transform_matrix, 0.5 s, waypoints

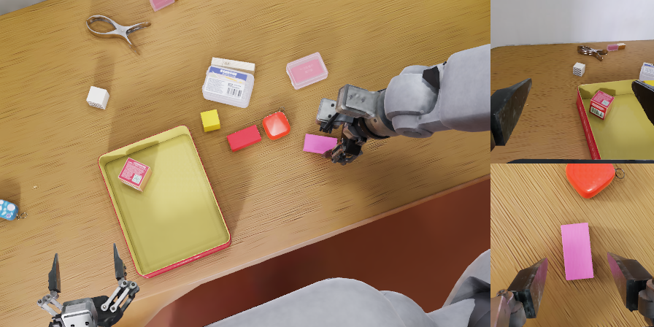R 369 -241 48, 17 29 -94, 87 -49 0, 58. L 295 208 223, 95 -17 -26, -17 -99 1, 88. Camera 98 20 1299, 22 -8 -97, -34 -94 0
right matrix: 0.462 0.871 0.169 0.369 0.820 -0.492 0.294 -0.241 0.339 0.003 -0.941 0.048; gripper: 0.058
left matrix: 0.263 -0.168 0.950 0.295 -0.032 -0.986 -0.165 0.208 0.964 0.013 -0.264 0.223; gripper: 0.088

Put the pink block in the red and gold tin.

right matrix: 0.459 0.873 0.168 0.372 0.820 -0.488 0.299 -0.235 0.343 0.001 -0.939 0.017
